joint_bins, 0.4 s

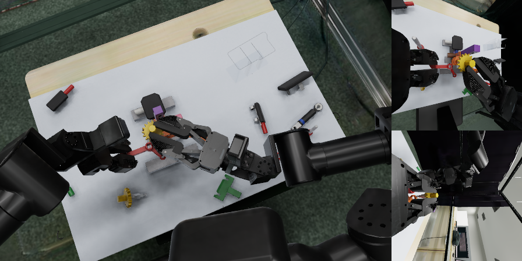R joints -46 -62 87 -136 -44 -12 -33, 383 21 213, 70 71 1, 71 -70 -2, 16. L joints -87 60 -86 -126 48 54 -43, 383 104 120, 0 -47 -88, -100 0 0, 12. Camera 131 40 1046, 25 -12 -96, -39 -92 1

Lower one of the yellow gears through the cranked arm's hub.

128 128 127 131 127 126 131 0 128 128 128 128 128 128 128 0
